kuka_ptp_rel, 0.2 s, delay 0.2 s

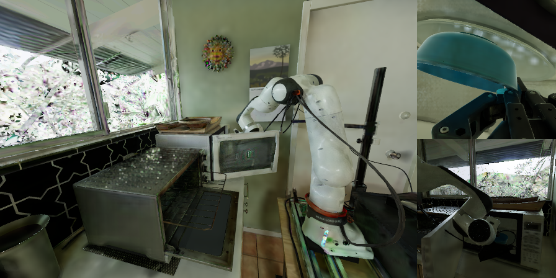R joints -12 12 -34 -125 88 121 -146, 553 -319 133, 81 31 -50, -48 83 -27, 7. Camera 241 661 477, 36 -90 -23, -93 -36 -4

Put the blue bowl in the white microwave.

PTP_REL {A1 0.29, A2 1.02, A3 0.45, A4 0.88, A5 1.17, A6 0.23, A7 0.00}
GRIP(0.0)
